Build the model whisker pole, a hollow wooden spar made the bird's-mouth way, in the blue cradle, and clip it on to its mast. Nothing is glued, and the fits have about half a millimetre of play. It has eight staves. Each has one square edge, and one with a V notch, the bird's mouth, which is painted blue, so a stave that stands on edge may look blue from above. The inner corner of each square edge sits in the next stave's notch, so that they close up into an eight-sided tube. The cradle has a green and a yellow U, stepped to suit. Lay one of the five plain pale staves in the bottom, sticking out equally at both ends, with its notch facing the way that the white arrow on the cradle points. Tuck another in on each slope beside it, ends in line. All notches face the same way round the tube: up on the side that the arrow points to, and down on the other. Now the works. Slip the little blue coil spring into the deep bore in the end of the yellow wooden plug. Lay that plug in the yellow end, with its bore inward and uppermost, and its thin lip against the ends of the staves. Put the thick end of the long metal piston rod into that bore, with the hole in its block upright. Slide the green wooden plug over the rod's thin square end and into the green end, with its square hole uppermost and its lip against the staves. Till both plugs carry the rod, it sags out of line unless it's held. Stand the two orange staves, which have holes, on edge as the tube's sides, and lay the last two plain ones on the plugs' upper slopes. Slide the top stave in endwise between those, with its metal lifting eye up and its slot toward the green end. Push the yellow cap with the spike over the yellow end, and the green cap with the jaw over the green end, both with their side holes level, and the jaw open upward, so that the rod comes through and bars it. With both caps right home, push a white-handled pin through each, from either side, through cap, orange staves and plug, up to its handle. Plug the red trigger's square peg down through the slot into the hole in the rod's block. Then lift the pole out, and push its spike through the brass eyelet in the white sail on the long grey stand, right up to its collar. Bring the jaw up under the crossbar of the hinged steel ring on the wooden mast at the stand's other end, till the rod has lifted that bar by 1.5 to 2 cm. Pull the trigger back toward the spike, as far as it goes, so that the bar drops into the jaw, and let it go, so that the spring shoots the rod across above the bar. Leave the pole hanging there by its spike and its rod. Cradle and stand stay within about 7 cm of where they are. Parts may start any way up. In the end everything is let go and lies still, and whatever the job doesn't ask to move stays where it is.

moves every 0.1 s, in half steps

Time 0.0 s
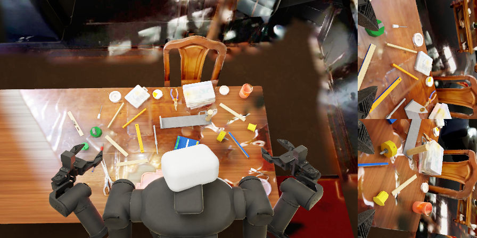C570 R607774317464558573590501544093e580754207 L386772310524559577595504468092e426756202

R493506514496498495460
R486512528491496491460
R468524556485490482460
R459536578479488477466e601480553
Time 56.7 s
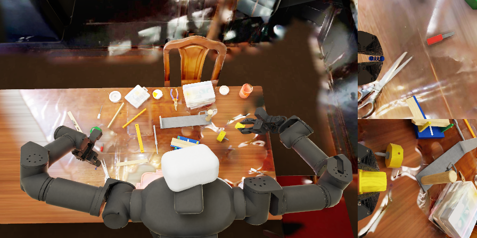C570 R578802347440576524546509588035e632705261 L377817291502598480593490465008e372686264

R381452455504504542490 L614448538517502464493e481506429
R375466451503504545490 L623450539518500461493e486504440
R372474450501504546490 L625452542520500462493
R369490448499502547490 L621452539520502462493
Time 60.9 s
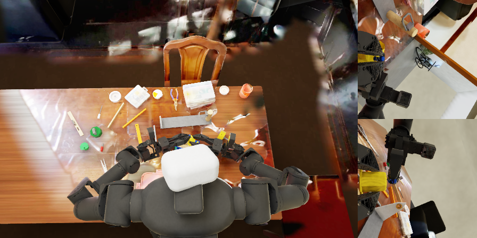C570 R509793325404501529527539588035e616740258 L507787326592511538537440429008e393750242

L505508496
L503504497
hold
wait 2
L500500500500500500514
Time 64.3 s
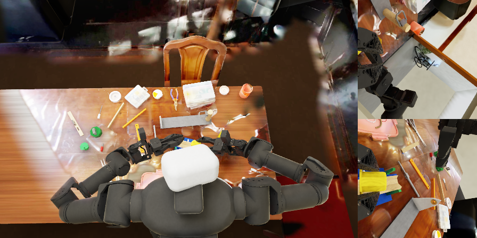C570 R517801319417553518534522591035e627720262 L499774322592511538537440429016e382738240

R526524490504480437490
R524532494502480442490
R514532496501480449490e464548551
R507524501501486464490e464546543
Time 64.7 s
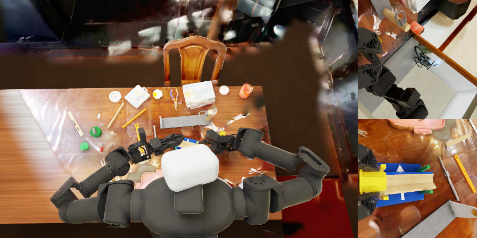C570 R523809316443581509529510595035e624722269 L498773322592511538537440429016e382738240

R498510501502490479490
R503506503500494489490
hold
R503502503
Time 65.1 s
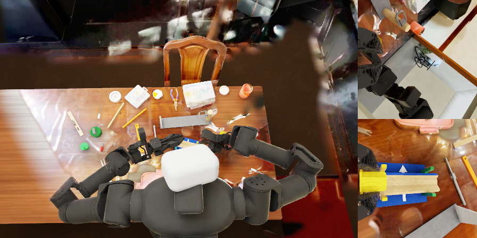C570 R523810316449586506525508596035e621726274 L498774322592511538537440429016e382737240

R503502501
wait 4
R501510502
R501520502
R500524500
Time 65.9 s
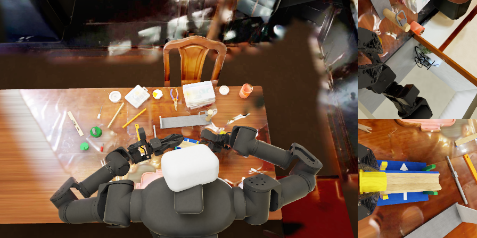C570 R523812317450586507525507596035e620726274 L498774322592511538537440429016e382737240

R498524496
R498520496
R498514496
R497510497
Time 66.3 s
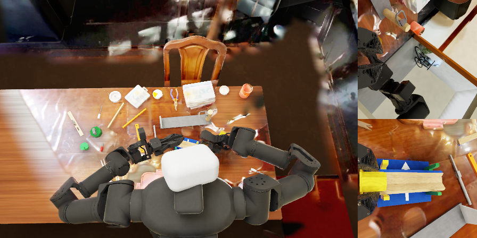C570 R523815317450586506525508596035e620728274 L498774322592511538537440429016e382737240

R495506498
R496504500
R500502500
hold
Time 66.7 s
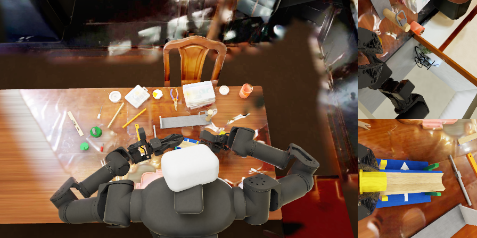C570 R522816317450586506525508596035e619729274 L498774322592511538537440429016e382737240

hold
R501500497502500499514
R501500497502500499511
R501502497500500500510
hold
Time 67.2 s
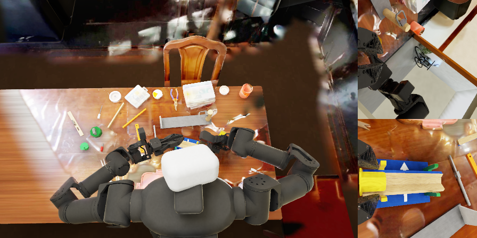C570 R522816317450586507525507597045e619729274 L498774322592511538537440429016e382737240

hold
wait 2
R504496500
R506488499
R513472499
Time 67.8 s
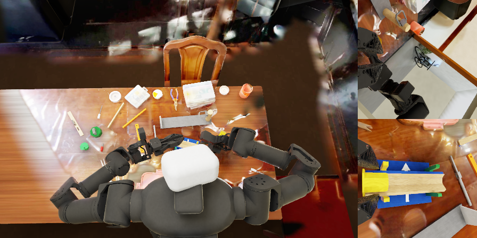C570 R523815316450586506525508596045e620727273 L498774322592511538537440429016e382737240

R520460500
R525456502
R525456502
R514472502
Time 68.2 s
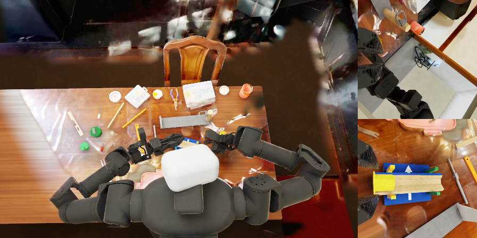C570 R527808315450586506525508596045e624722271 L498774322592511538537440429016e382737240

R504488505
hold
hold
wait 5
L496504502504502509514
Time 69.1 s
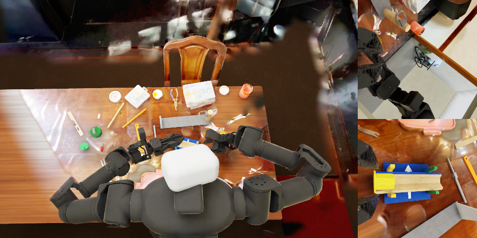C570 R528806316450586506525507596045e624721271 L498774322592512538538441429017e382737240

L492510501509506516514
L480514505521514528511
L472522506529518540505
L466524511535524548500
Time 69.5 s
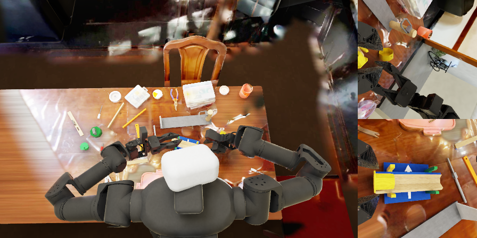C570 R528806316450586506525507596045e624721271 L494779322591528531541462417029e379732244

L463526510537528552500
L461528511537534552500
L464528508535538548500
L464530512534540546500e505500531
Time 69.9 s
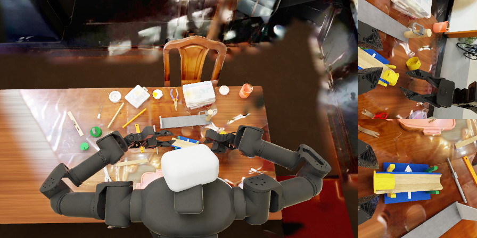C570 R528806316450586506525507596045e624721271 L485786324582554520524499403029e377727251

L465532509531544545500e510508531
L469530510527546540500
L469532510524548539500
L467538509524552538500
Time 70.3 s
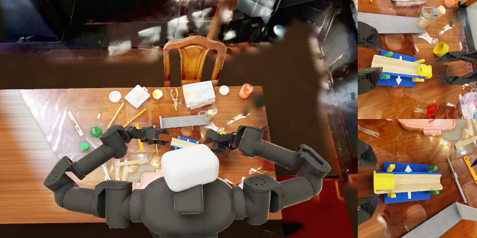C570 R528806316450586506525507596045e624721271 L478793325568573508492519402029e378728257

L467540509520556535500
L464544508516558535500
L465544509515558533500
L466546511511560530500
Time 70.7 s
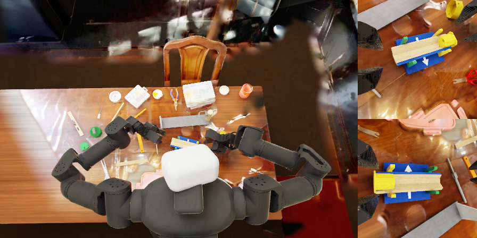C570 R528806316450586506525507596045e624721271 L470802326547588495447523418029e382731267

L465548509507562530500e544528554
L464548512503564527500e551528560
L466548513500564524500
L465544514497560521500
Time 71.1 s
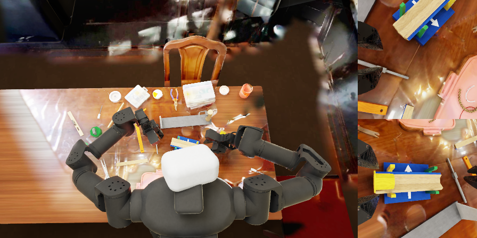C570 R528806316450586506525507596045e624721271 L461813327520596479410509458029e393735280

L470540511495556518500
L476530511495540513500
L486522508498526510500
L494510505500512504500
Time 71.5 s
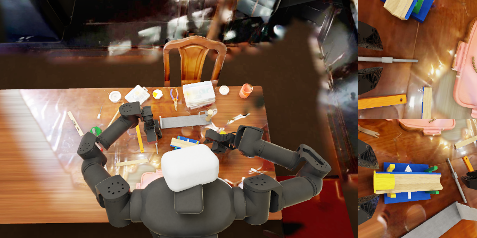C570 R528806316450586506525507596045e624721271 L457818329506596473402501482029e402736289

hold
hold
hold
L498512496
L499526492499502503500
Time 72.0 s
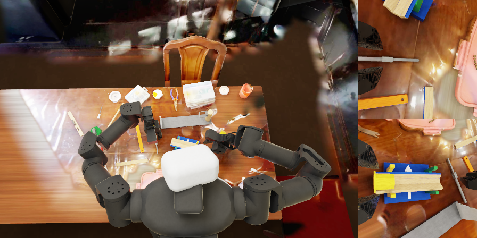C570 R528806316450586506525507596045e624721271 L457819329505596474401501483029e402736289

L501536487
L504538485
L501532487
L501526488
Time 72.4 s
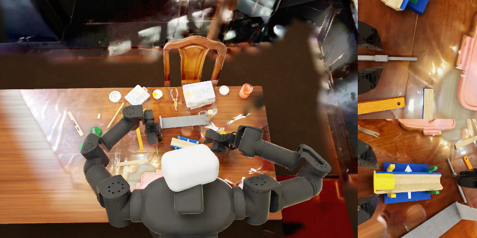C570 R528806316450586506525507596045e624721271 L457826327504596473401499483029e404738288

L503518492
L504514494
L503508497
L501504497e498494505
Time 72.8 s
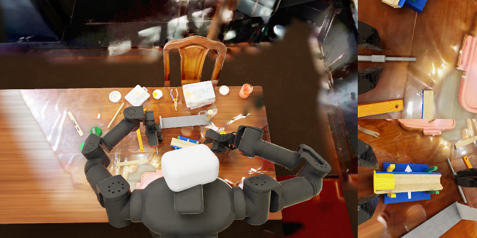C570 R528806316450586506525507596045e624721271 L458828326504596473401499483029e404739288

Le498492505
hold
hold
hold
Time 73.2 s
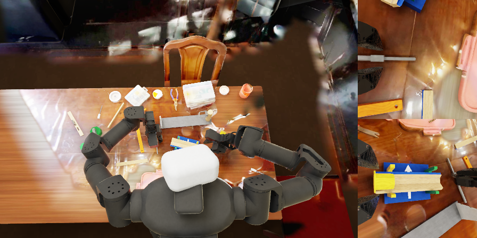C570 R528806316450586506525507596045e624721271 L457829326504596473401499484029e404738289

hold
L500498500500500500471
L500498500500500500471
L500500500500500500479
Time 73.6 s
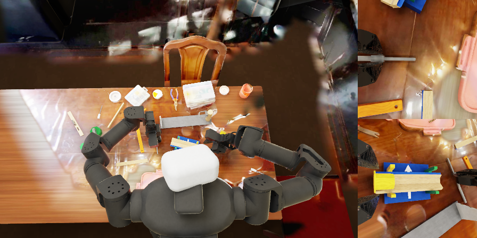C570 R528806316450586506525507596045e624721271 L457828326504596473401499484011e404738289

L500500500500500500490
L500500500500500500489
L500500500500500500489
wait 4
R495494502496506506477 L500496500
R489488505492512510477 L500490500
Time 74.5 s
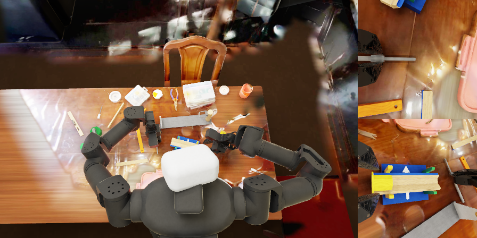C570 R526805316447585506527510596035e624721271 L458828326504596472401499484012e403738289

R482480513483526521482 L500468500
R471470518475534531493 L501448502
R471466522468540536500 L504418505504502498490
R467464524463542539500 L506396504504506498490
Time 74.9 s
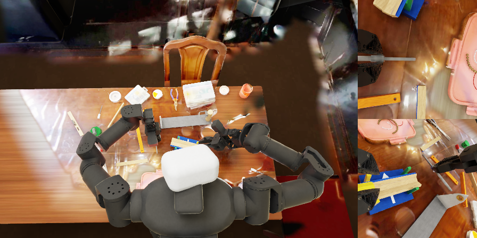C570 R519798318430571505544537582023e625721268 L458815325504596472401499485012e400735288

R468468521458540539500 L515384504506510495490
R466470522456536540500 L523384503507514492490
R463470521453532541500 L542408496515526489490e483454516
R462472522450530540500e477548497 L560430492519536485490e493458523
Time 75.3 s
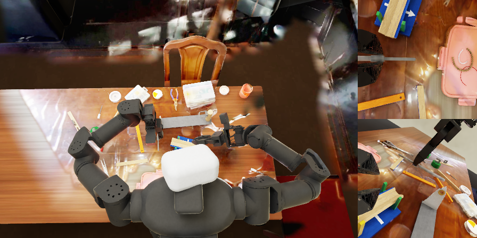C570 R512791321415552504545569556023e624724267 L463797325507597477400506495012e396728290

R464476523453524537500e471552500 L577460481524550485490
R467478519455520536500 L591480478529558482490
R478486514467514524500 L596494474527558483490
R486496508478508514500 L586498476524552485490
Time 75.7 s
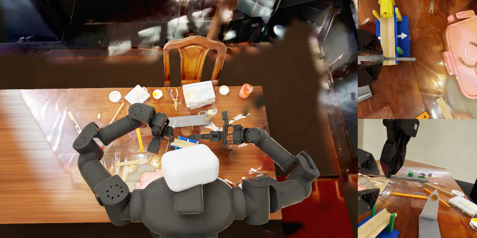C570 R505786325405531504531592524023e619733268 L482791321513599494409514538012e401727295

R493500503490504507500 L562500481517538490490
L542502485513524494490
L521502493505512498490e509494509
L510500493e501492506
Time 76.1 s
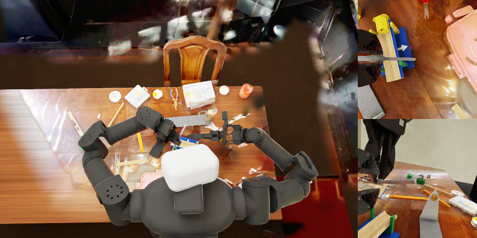C570 R505786326405529505530593521023e618734268 L489792319517599499416515552012e405729297

hold
hold
hold
R482506499
R465510500
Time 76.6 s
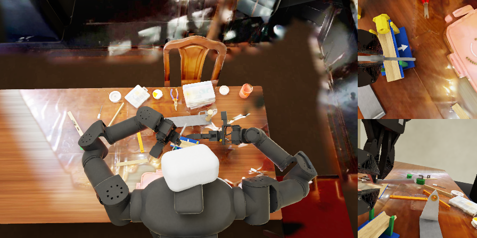C570 R502786326404529505529593521023e617735269 L489792319516599499416514553012e405728297

R456514500
R458514504
R466510502
R475508503
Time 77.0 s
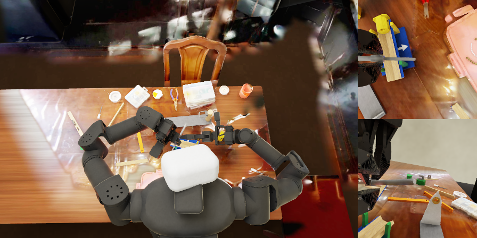C570 R495788325404529504529593521023e613740270 L489792319516599499416514553012e405728297

R489506505
R497502503
R502502504
hold
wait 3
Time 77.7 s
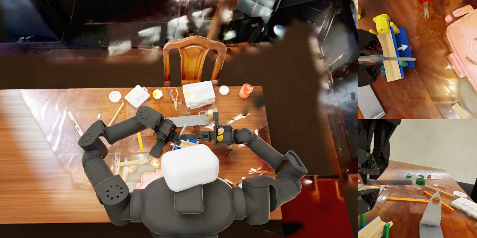C570 R494789326404529505529593521023e612741271 L489792319516599499416514553012e405728297

R501500502500500500477
R501500502500500500477
R500500500500500500484
R500500500500500500492
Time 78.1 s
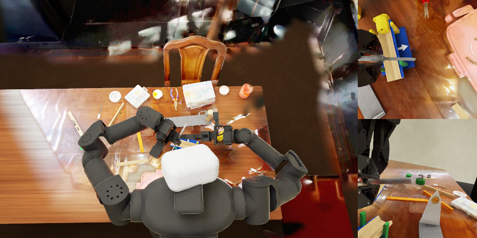C570 R494789326404529505530593521009e612741271 L489791319516599499416514553012e405728297

R500500500500500500492
R500498500500500500492
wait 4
L500500500500500500515
L500500500500500500515
L500500500500500500513
L500500500500500500506
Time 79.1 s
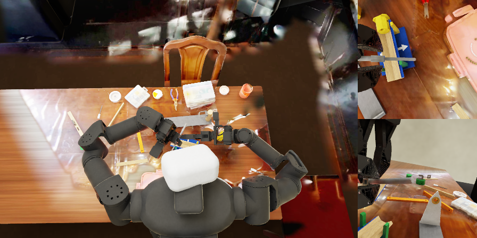C570 R494789326404529505530593521009e612741271 L489791319516599499416514553023e405728297

hold
hold
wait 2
L498496501
L498490501
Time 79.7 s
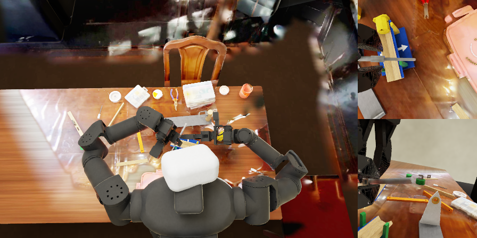C570 R494789326404529505530593521009e612741271 L489791318516599499416515553024e404728297

L495472502
L492456501
L498448490493496494500
L503450477486494489500
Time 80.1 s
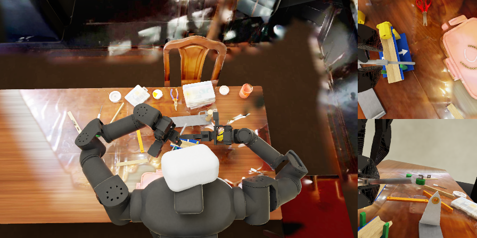C570 R494789326404529505530593521009e612741271 L489783316519598494416519551024e402725297

L514466454470490478500
L529478432457486469500e472508471
L532484424449482466500
L534482425446478463500
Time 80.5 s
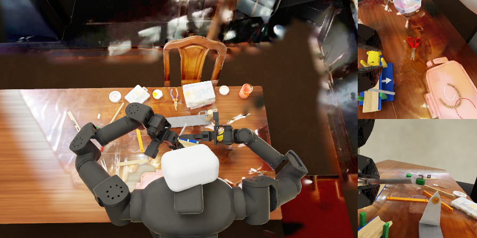C570 R494789326404529505530593521009e612740271 L496777302543585468420552531024e397726292

L532474435445476461500
L529468443446474463500
L525460458448472462500
L520456467448470462500
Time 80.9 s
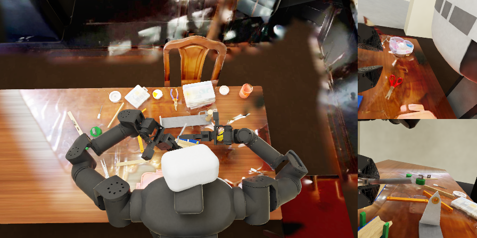C570 R494789326404529505530593521009e612740271 L503768292571552452437578492024e392732282

L513452485447468465500
L507450497448466467500e477526436
L499454512450462468500e478522431
L492456521450460468500
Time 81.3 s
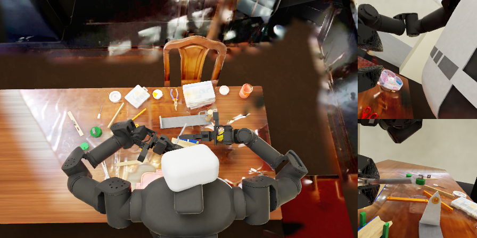C570 R494789326404529505530593521009e612740271 L504757292591514461466579449024e387736269

L478464539451458470500
L470470546452458471500
L458482557451456474500
L448490561452454476500
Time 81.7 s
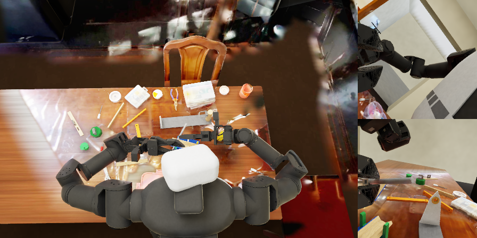C570 R494789326404529505530593521009e612740271 L498750303598484493504559419024e383735258

L431506566453452478500
L421514569455452479500
L411532569457450482500e483486444
L401540567456450485500e484484446
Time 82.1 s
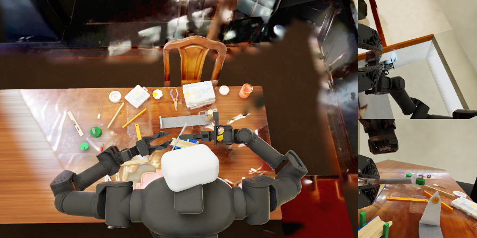C570 R494789326404529505530593521009e612740271 L482753319590473535542527413024e379732248

L391552560457450487500
L390558552460452490500
L387566540464456492500
L385568532467456495500
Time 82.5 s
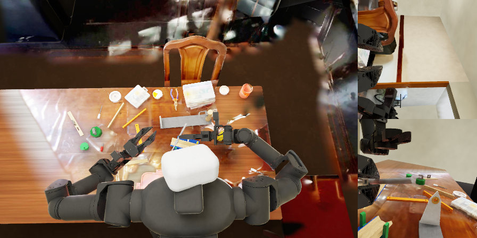C570 R494789326404529505530593521009e612740271 L458764330569481570571501430024e376728242

L385574522468458497500
L385574513468460497500
L383576505470462501500
L385574497472462502500e493480475
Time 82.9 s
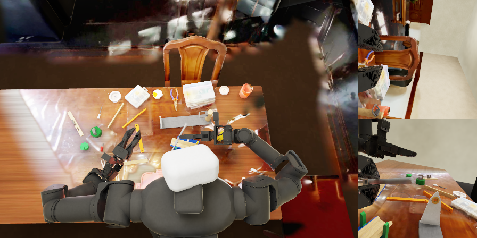C570 R494789326404529505530593521009e612740271 L434779333545497589589486456024e374723238

L382572487472462502500e493480475
L381572484472464502500
L384568476473466503500
L383566470476466504500
